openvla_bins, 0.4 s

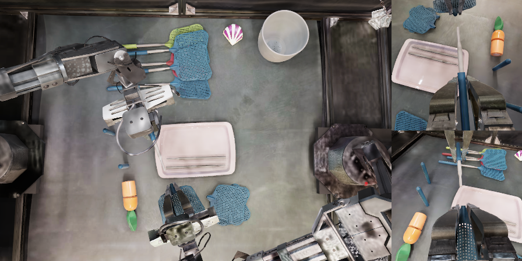R -53 134 693, -32 -78 54, 94 -34 6, 9. L -102 9 705, 18 70 69, -95 31 -7, 11. Camera 854, 4 -10 -99

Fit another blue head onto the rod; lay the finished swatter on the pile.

127 125 126 128 128 128 0 128 128 128 128 128 128 0
